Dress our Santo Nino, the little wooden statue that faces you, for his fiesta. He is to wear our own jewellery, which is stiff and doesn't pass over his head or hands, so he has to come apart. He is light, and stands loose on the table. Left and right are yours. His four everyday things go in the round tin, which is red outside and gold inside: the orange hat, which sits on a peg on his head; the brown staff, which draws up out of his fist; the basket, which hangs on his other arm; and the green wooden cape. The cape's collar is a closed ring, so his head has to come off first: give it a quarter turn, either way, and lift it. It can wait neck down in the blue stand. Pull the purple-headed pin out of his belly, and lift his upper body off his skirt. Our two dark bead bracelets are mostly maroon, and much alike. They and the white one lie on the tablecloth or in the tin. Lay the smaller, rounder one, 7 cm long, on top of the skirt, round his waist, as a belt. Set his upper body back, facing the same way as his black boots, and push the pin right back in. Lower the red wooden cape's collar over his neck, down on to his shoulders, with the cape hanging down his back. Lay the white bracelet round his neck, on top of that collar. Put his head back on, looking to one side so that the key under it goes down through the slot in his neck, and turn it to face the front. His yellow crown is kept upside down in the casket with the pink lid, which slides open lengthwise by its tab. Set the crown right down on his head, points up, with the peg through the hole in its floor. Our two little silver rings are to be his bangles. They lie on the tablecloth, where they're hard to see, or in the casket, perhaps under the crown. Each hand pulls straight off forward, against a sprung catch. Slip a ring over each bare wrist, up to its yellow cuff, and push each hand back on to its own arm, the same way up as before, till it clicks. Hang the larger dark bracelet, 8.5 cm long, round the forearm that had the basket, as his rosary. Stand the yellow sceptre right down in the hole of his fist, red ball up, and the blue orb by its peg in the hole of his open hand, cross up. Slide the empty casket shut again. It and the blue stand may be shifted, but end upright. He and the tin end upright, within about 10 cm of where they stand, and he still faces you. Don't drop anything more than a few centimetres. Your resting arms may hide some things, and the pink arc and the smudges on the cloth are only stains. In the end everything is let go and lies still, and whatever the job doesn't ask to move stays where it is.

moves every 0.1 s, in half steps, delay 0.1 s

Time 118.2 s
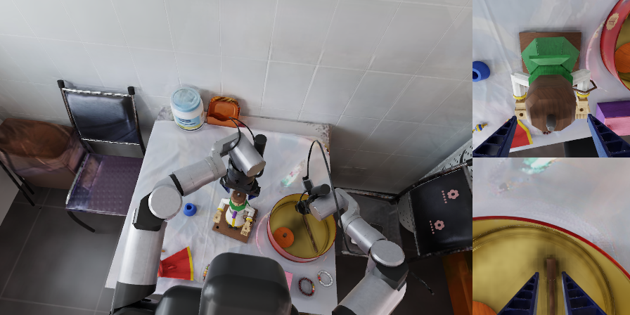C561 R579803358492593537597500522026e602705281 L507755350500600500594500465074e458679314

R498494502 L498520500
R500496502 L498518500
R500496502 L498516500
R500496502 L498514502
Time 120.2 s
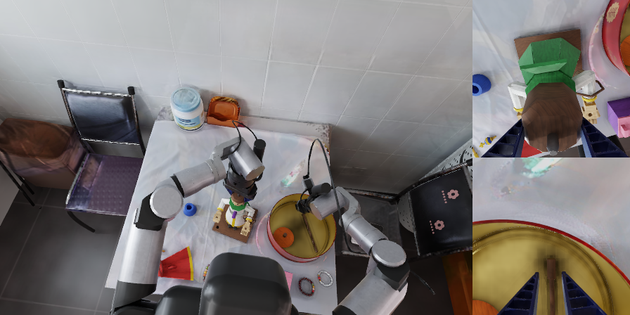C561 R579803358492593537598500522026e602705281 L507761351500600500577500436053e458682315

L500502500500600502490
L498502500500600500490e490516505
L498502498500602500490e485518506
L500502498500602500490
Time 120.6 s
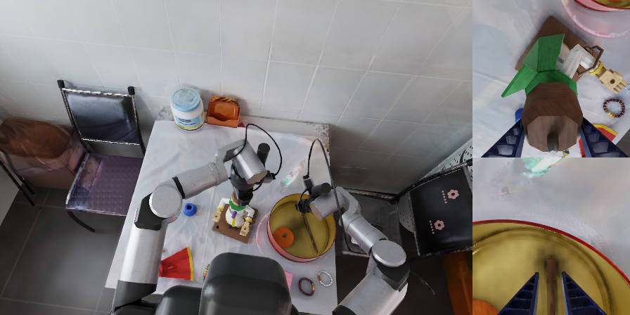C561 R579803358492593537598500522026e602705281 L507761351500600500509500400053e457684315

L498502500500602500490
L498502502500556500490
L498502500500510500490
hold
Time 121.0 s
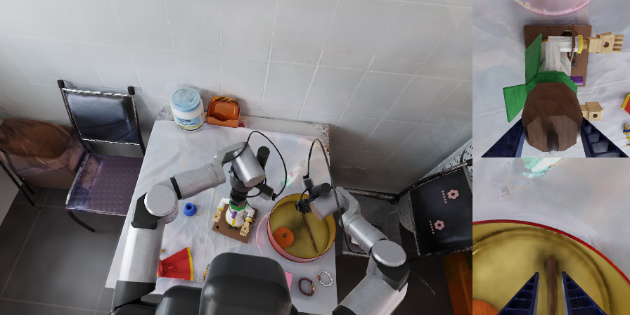C561 R579803358492593537598500522026e602704280 L507761350500600500465500406053e455685316

hold
R481480488506500501507 L496490502
R461462476512502503507 L496478502
R452454467514500503500 L496470500
R463470474508498503500 L500474502
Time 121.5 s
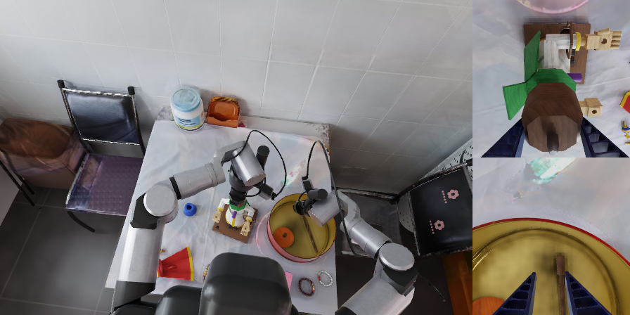C561 R573796355491589544598500520032e606701277 L506758351500600500466500406053e454684316

R463470478508498503507 L474488505500492500490
R461460476512500503507 L452496507500486500490
R448454469515498504500 L441500508500484500490
R465470478510500503500 L464500504500492500490
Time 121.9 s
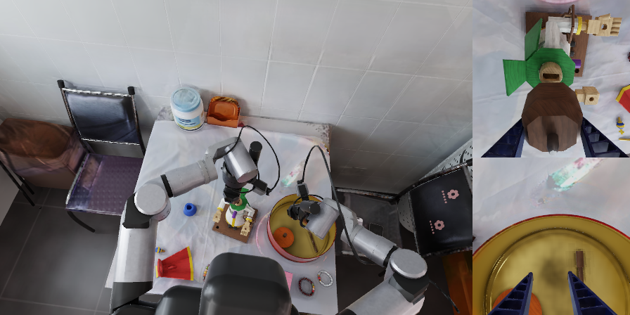C561 R565788351489585551598501519039e609697273 L498756352499600500474500403053e448682316

R464470480510500503509 L458504504500490498490
R457462478515500504509 L444508506500486498490
R447456471517498504505 L430508507500484498490
R465470478510498503500 L458506502500490498490
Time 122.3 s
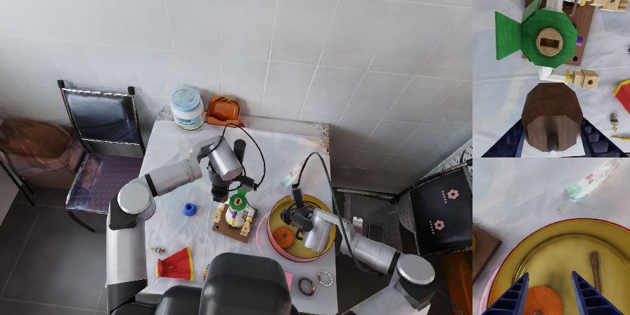C561 R557781347488579560598501519047e611697269 L487758353501600500483500402053e437682316

R460470484511496505513 L456510503500490498490
R453462489517498506513e503520490 L444514504500486498490
R440458482519496508507e501526492 L430516507502484498490
R458476484511496507500 L458512502502490498490
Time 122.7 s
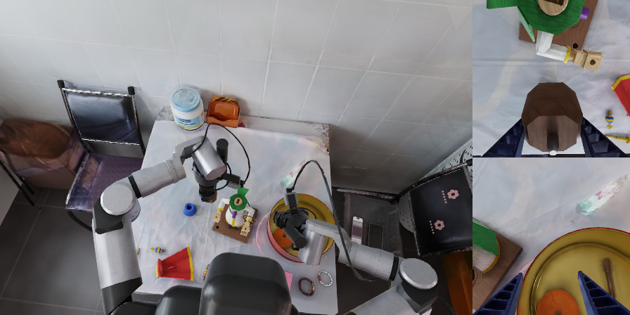C561 R548773344484572568598503520060e612699268 L476760354502600501492501400053e428683315

R455482493513494505511 L462524504500490500490
R442480500519492506511 L457538509500488500490
R427480496521488510506 L443548510498486502490e467532493
R459488496513494507500 L466528506500492500490e479524496
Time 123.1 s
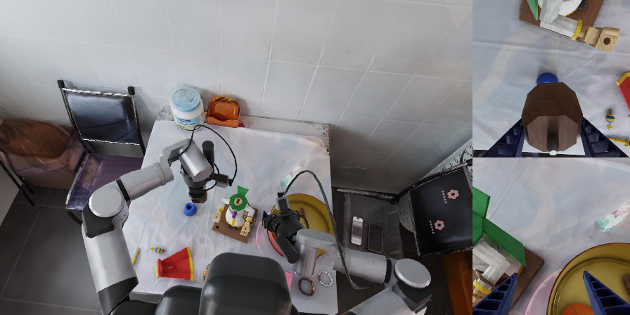C561 R537768344477561576596504527070e610705269 L467768356502600501500501400053e421686314

R457496492510494503508 L474530505500492500490
R439494494518492502508 L469542511500488500490
R422498486519490506500e470574501 L457556511498486502490
R453502489513494505500e481552494 L471536509498490502490
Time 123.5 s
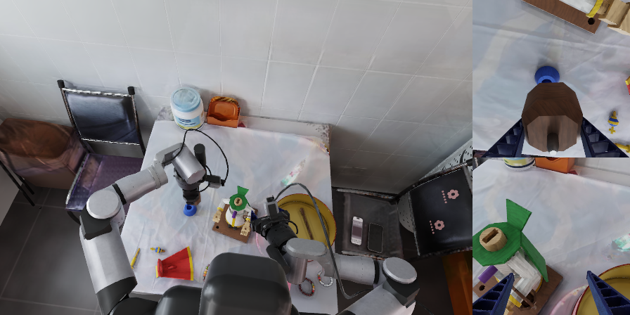C561 R525767344471551581595503532078e607714270 L460776357501600500508500400053e418690313

R455500489512494503506 L479530508498494502490
R447500490516492500506 L483532508500494502490
R444506486512492503500 L481536506500494502490
R461508490510496501500 L486528505
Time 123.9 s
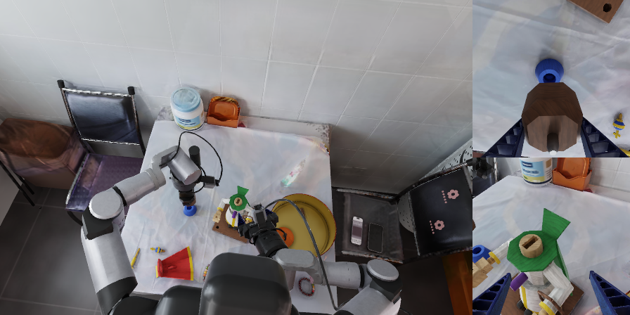C561 R515766342466542584593501537083e601723270 L456783358500600500512500401053e418694313

R469504493508496501500 L488520505500496500490
R485504496 L492518503
Re497510492 L498520502
Re499508492 L500518502
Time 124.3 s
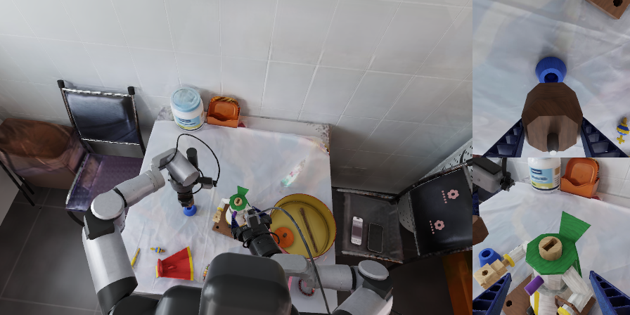C561 R511766341465539585592500539083e599727270 L455787359500600499514499401053e418696313

L500514502
L498512502
L498512502
L498510502
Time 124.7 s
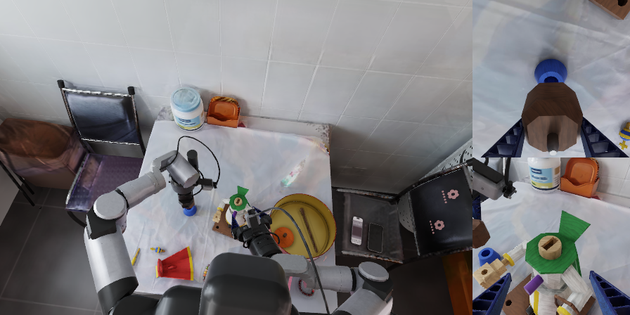C561 R511767341465539585592500538083e599728269 L454790359500600499514499401053e418698313

L500510502
L500508502e502514498
Le500512498
hold
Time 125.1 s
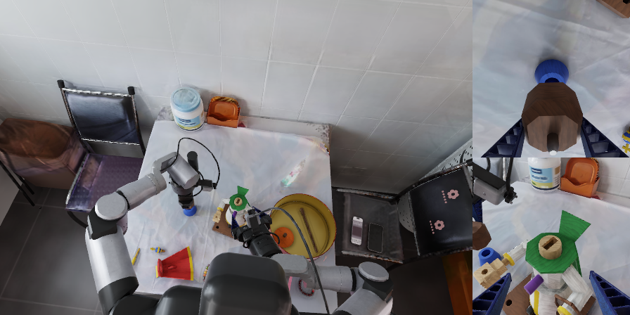C561 R511767341464539585592500538083e599728269 L454792359500600499514499401053e418700313

L500498502
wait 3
L502512500
L502526500
L502522498
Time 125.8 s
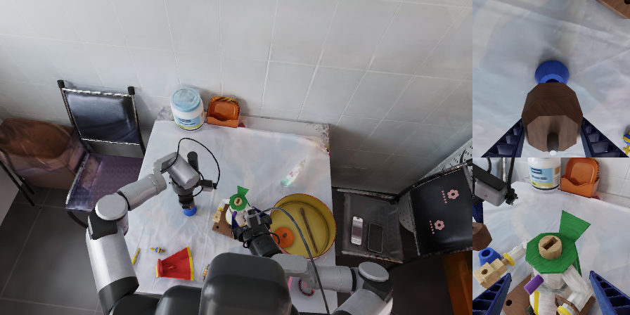C561 R511767341464539585592500538083e599728269 L455794359500600500514500401053e419701313

L500518498
L500520502
L500520500
L498512500
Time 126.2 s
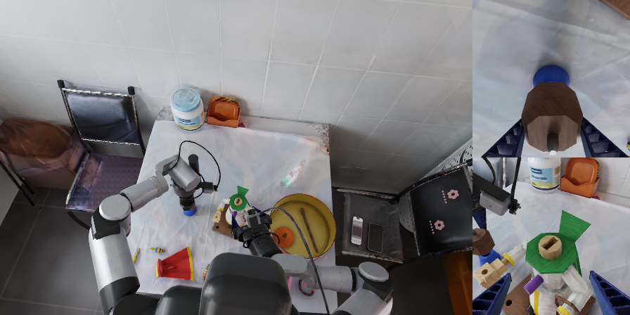C561 R511767341464539585592500538083e599728269 L455798359500600499514499401053e420703313

L500510500
L500512500
L500514500
L500514500
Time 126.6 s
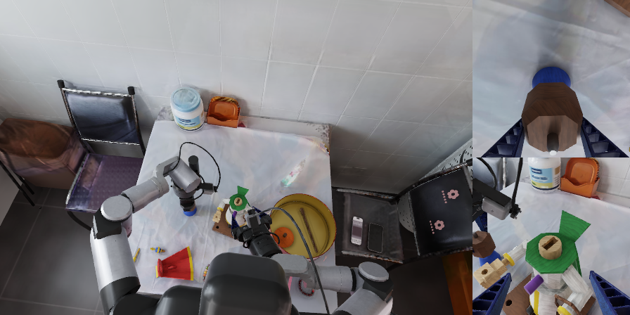C561 R511767341464539585592500538083e599728269 L455800359500600499514499401053e420704313

L500512500
L500506500
hold
hold
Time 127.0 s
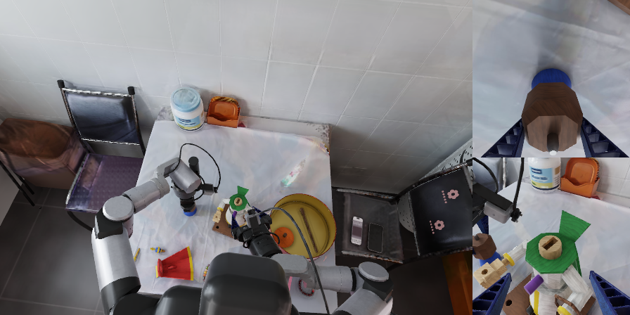C561 R511767341464539585592500538083e598728270 L455801359500600499514499401053e421705313

hold
R492510523 L500502500500500500517
R485518544502496500500 L500502500500500500517
R488514541 L500480500500500500514
R495510527 L500462500
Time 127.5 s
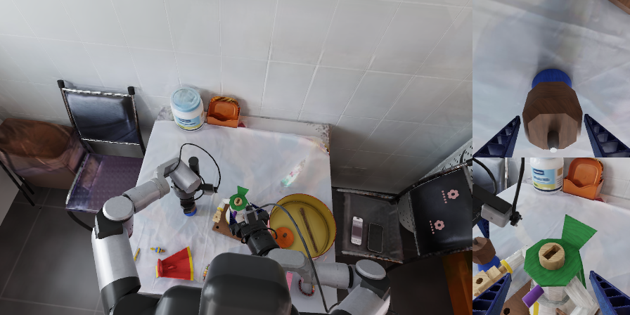C561 R509769347463538585592499540083e597729272 L454801359500600499514499401069e420704313

R494506517 L502458502
R495506513 L504466500
R497504510500500502500 L502474498
R497504508 L502478498
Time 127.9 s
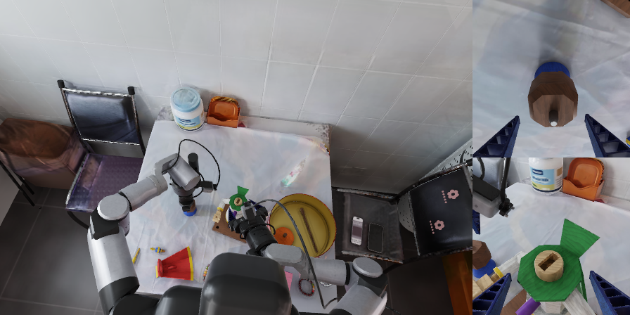C561 R508770350463538585591500540083e595729273 L454794359500600500514500401069e419701313

R499502506 L504484498
R497502506 L504492498
R495504511 L502496498
R495504511
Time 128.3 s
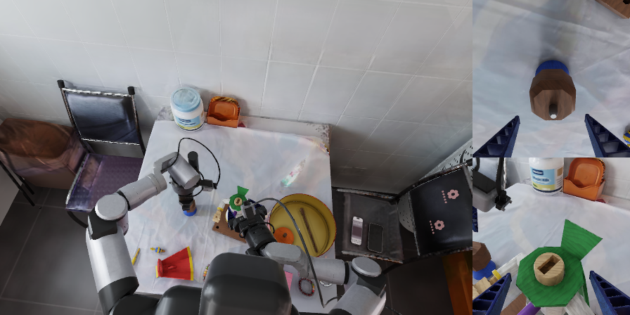C561 R507771351463537585592500540083e594729273 L454792359500600500514500401069e418700313

R495504511
R495504511
R499502506
R500500502500500500460
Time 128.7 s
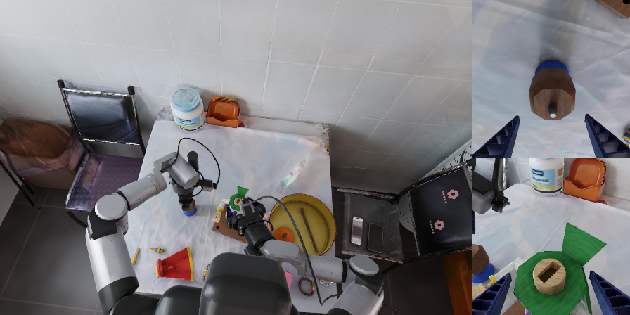C561 R506772353463537585592500540083e593730274 L454792359500600500514500401069e418700313

R500500500500498500460
R500500500500500500460
R500500502500500500460
R500500500500500500460
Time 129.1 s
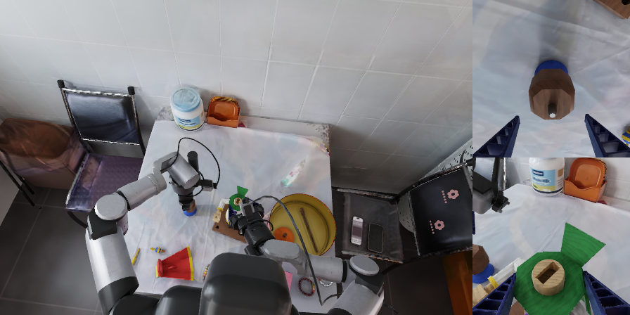C561 R506772353462537585591500541069e593730274 L455792359500600500514500401069e418700313

hold
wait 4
R500492500510500495490
R500484500521500492490
R498474498514500495490
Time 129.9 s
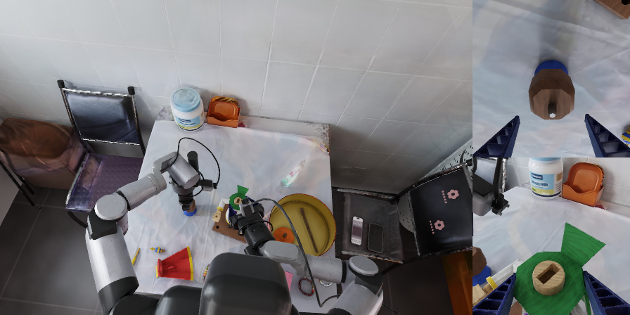C561 R506769354463531588591494540069e593729274 L455792359500600500514500401069e418700313

R500468498
R520458518495500492490
R544462534490502485490
R531470529495504490490
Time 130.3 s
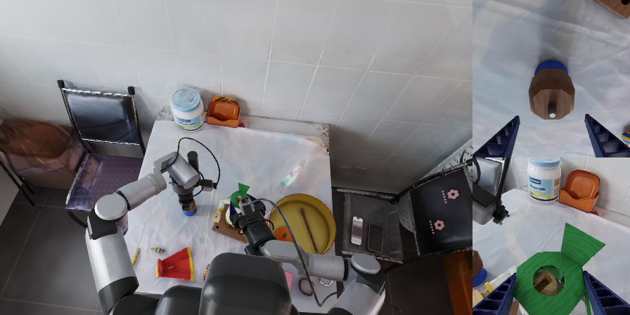C561 R511764356467537587591489540069e595725277 L455792359500600500514500401069e418700313

R528478503491504487490
R541486484477506476490
R549474485477506474490
R547474485479506474490e502452522
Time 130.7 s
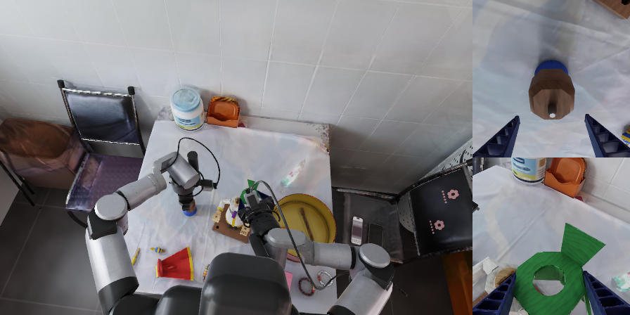C561 R519761355477553582591482538069e596714282 L455792359500600500514500401069e418700313

R552480482477506474490e500458516
R550482481474506479490
R556486482474504479490
R559490484472504479490
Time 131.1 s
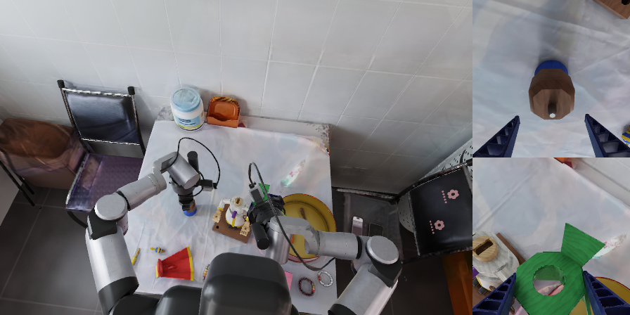C561 R530759349491571570588473540069e597705285 L455792359500600500514500401069e418700313

R563498483470504481490
R563500483468504485490
R566512481469504489490
R564518481469502493490
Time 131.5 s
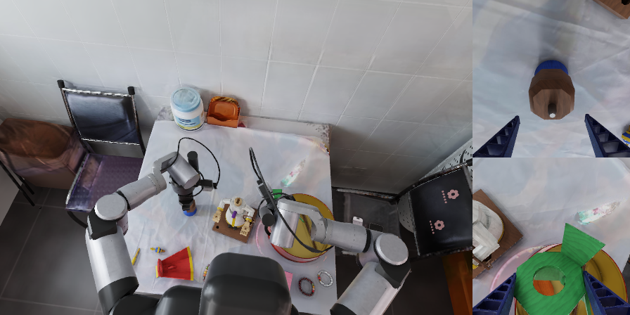C561 R544760345501586550585473545069e598698285 L455792359500600500514500401069e418700313

R543516487479502496490
R539524490482502500490
R546538481474498503490
R552538482476502503490
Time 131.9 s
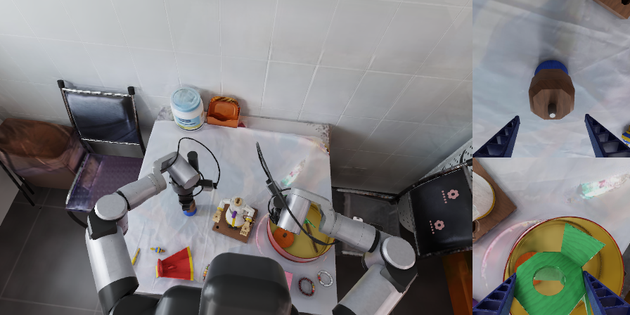C561 R553766341502594534584480550069e601697283 L455792359500600500514500401069e418700313

R547542485479502506490e514520482
R544550483477498508490e512526483
R548552481477500508490
R542554483481500506490
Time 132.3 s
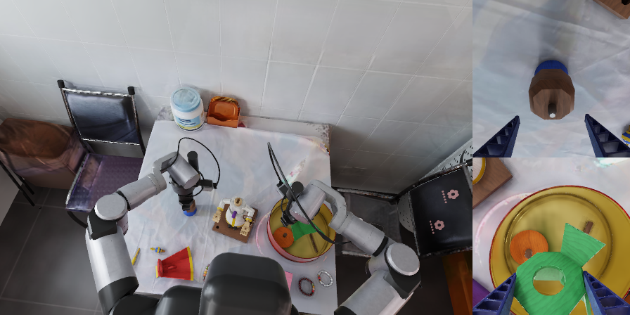C561 R562776337497598518584493554069e604700280 L455792359500600500514500401069e418700313

R539558486483500506490
R525544487486502503490
R512544495494502503490
R500554498
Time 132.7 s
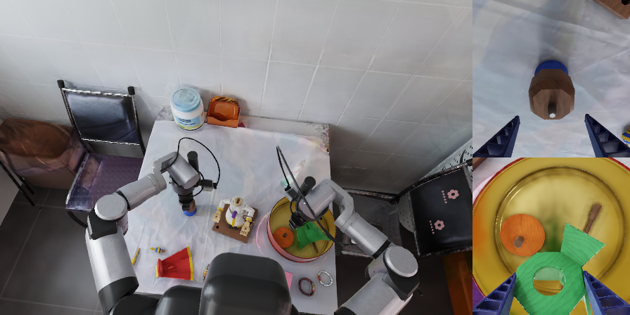C561 R568786335494599510584499555069e603704279 L455792359500600500514500401069e418700313

R491556513
R479544528
R479536530
R488522515
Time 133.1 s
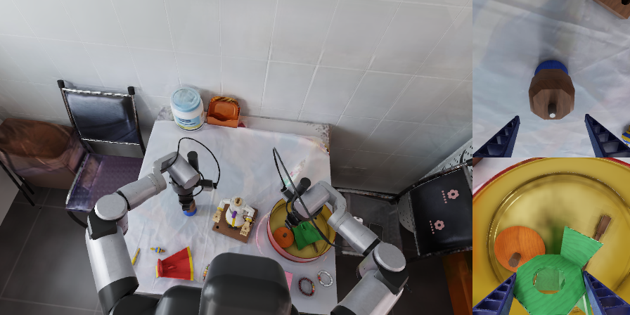C561 R565795340494599510584500555069e599709281 L455792359500600500514500401069e418700313

R491520511
R491524511
R491524509
R493520507
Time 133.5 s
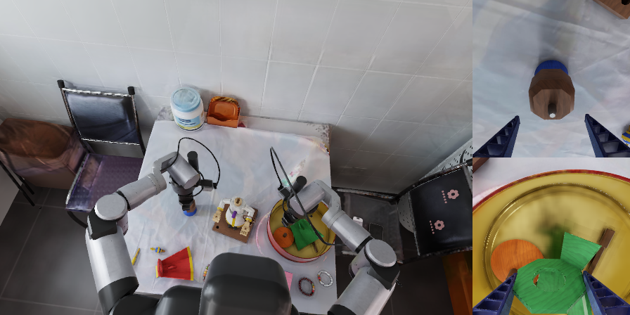C561 R563799342494599510584500554069e596712284 L455792359500600500514500401069e418700313

R495518507e483518506
R494514505e485516506
R494512505
R494512505
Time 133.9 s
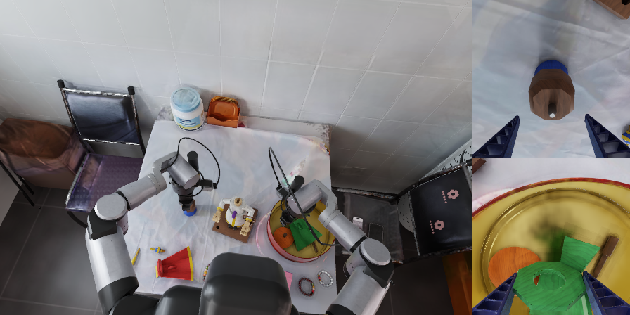C561 R563802343494599510584500554069e594714285 L455792359500600500514500401069e418700313

R494512505
R494510503
R496506500498500500514
R496504500498500500510
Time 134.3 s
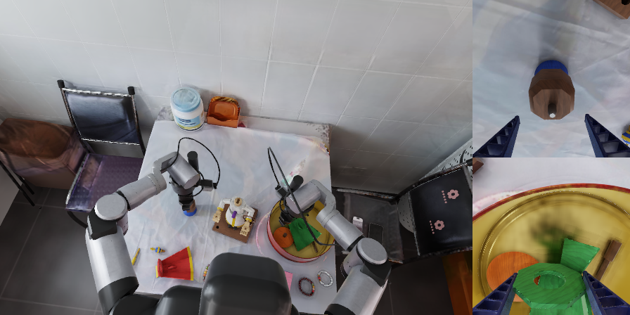C561 R562803344494599509584500554070e592715285 L455792359500600500514500401069e418700313

R498502500500500500507
hold
hold
hold
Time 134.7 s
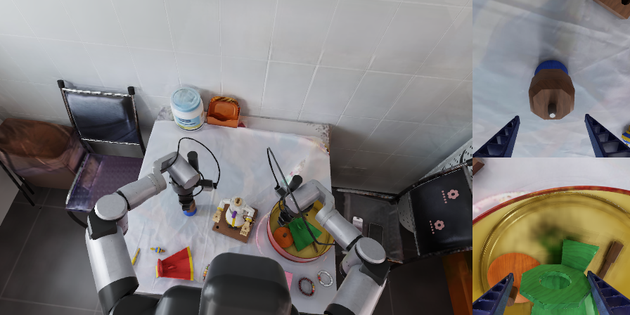C561 R562804344494599509584500554078e592715286 L455792359500600500514500401069e418700313

hold
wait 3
R500462500
R500424500
R472414501502486502487
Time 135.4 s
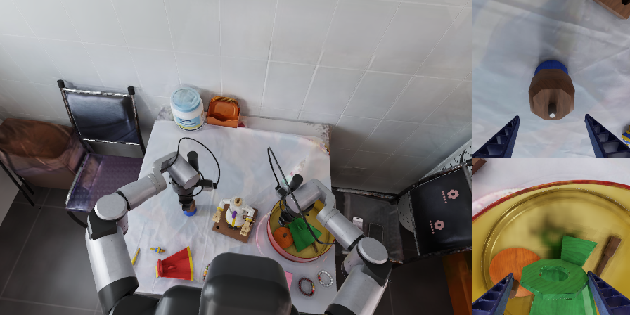C561 R562796344495599509584500554078e593713286 L455792359500600500514500401069e418700313

R445426492502474502487
R428442487500468502478
R428450487502466502484
R424454486502464504479
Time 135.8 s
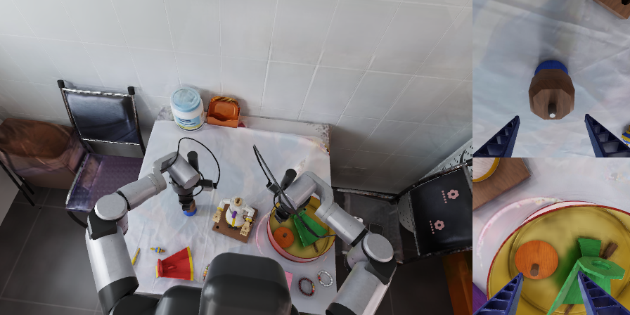C561 R550784341492599508571500570051e592707289 L455792359500600500514500401069e418700313

R424454484500464504486
R424454486500464502484e470492523
R424454486502464502491
R422454486502466504489
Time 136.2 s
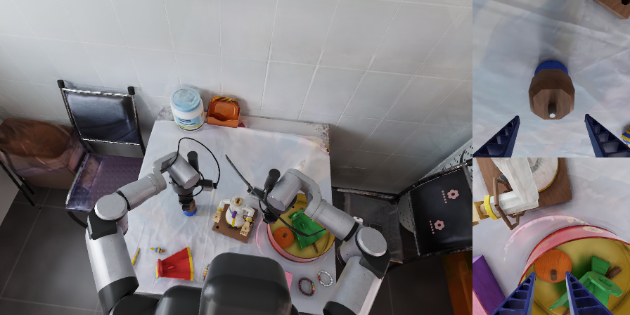C561 R535775338489599506550500586030e587705293 L455792359500600500514500401069e418700313

R424454486502466502493
R455472491502478502500
R486490497500494502500
hold
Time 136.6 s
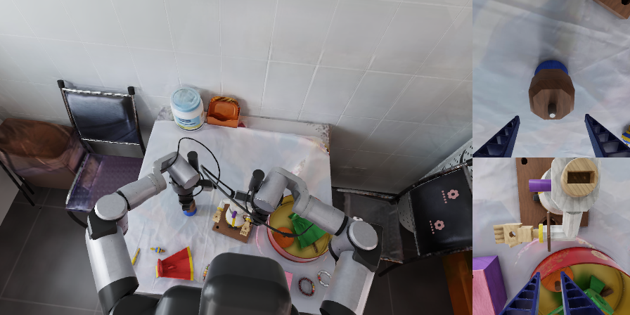C561 R526769336487599505536500593023e582703296 L455792359500600500514500401069e418700313

hold
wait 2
R494520501
R492538501502498500500
R494540499
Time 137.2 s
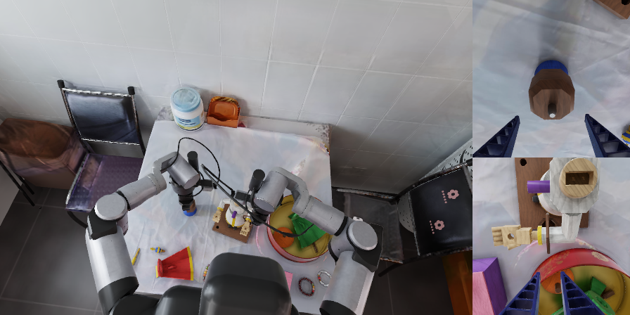C561 R525773337487599506537500593023e582704296 L455792359500600500514500401069e418700313

R496532498
R494526501
R496524500
R496520500
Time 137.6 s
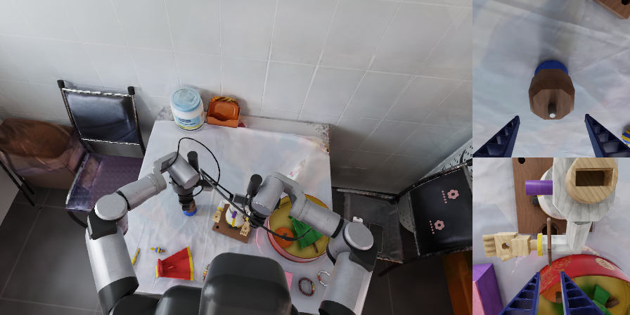C561 R524778337487599506536499593023e581707295 L455792359500600500514500401069e418700313

R500512500
R500510500
R498512500
R498514500e500498500
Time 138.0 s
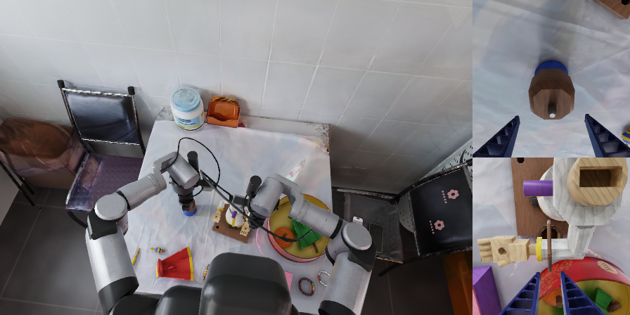C561 R524780337487599506536499593023e581708295 L455792359500600500514500401069e418700313

R498514500e500498500
R500512502
R500506502
R500504500502500500494
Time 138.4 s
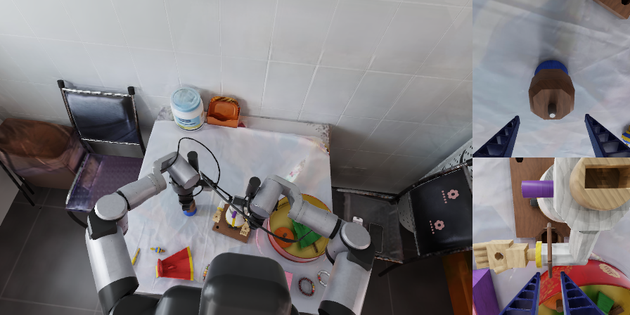C561 R524782337487599506536499593023e580708295 L455792359500600500514500401069e418700313

R500502500502500500494
R500502498500500500489
R502500500500500498490
R502500500500500498492
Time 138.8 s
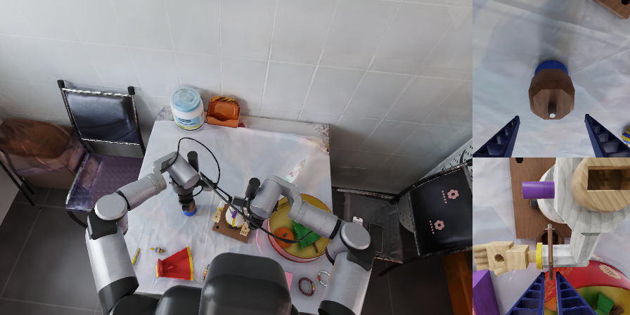C561 R524783337487599506536499593008e580708295 L455792359500600500514500401069e418700313

R500502500500500500495
hold
hold
hold
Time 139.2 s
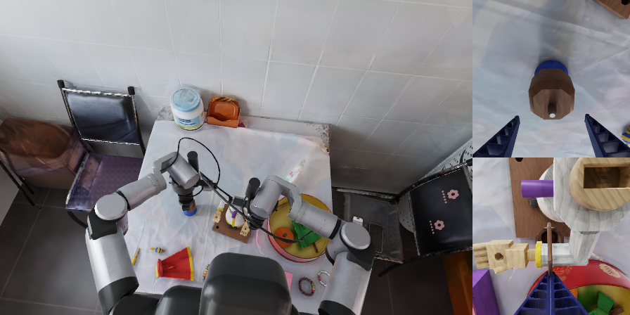C561 R524783337487599506536499593003e581708295 L455792359500600500514500401069e417699312

R500500500500500500504
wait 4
R502488500 L519478490506490495495
R504476498 L536456480509478489495
R502478498 L535460486509486489500
R489490473 L535464484509484489490
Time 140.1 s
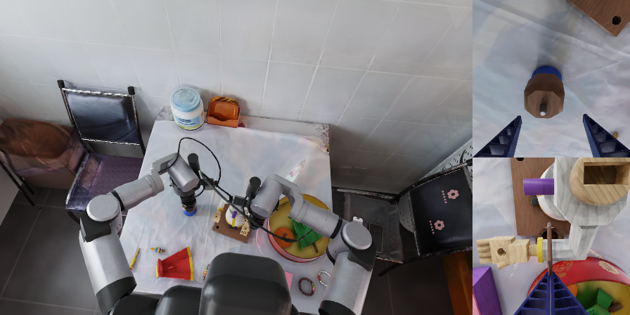C561 R524780336487599506536499593003e581707295 L460785356505600504525502403065e414696311

R480496448 L542456479511476487490
R486498459 L533466486507486491495
R485500457 L533470484509486491500
R480502442 L542464479511476487500
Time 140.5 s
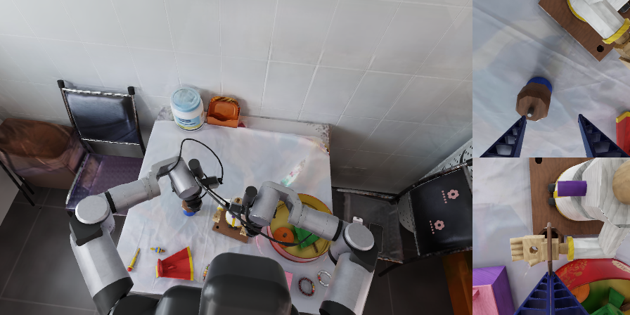C561 R521779328487599506537499593003e582708294 L466779352511599511541506409055e410693309

R485502457 L533472484507488489500
R487500457 L533478484509488489494
R484500443 L540476480512476485494
R487500457 L532484483507488489500e491508495
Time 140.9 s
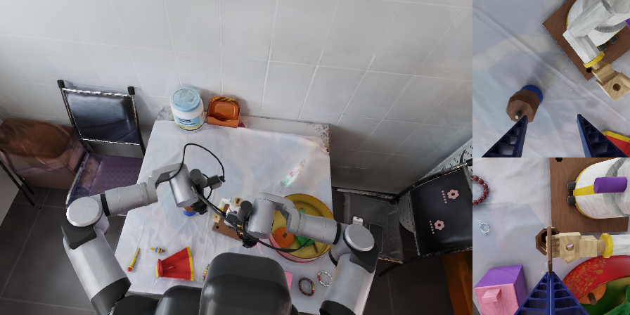C561 R517779317487599506537499593003e584708294 L474772349519596521555507417050e407691308

R523492473488496499500 L525494485505490491490e496514496
R554484474477496496500 L530496483507482489490
R558484482479500496500e531468491 L534496478507484489495
R554480496484502500500e535466486 L532498483509486489500
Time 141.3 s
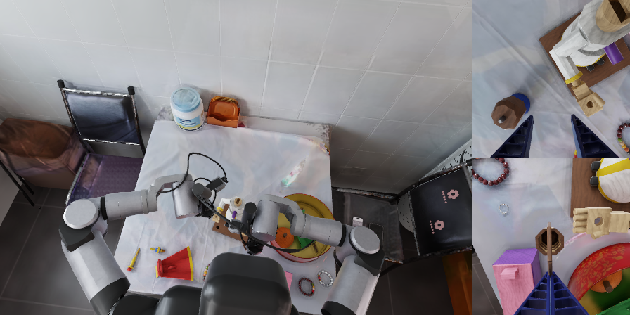C561 R524777311488599493534510593003e588706292 L480771346522593528565507424040e406692307

R561474510486502501500 L534500480509484489500
R566470515488502503500 L536500478507484489500
R561472526494502505500 L534502478507484489491
R558474534499504506500 L532504479507482491491
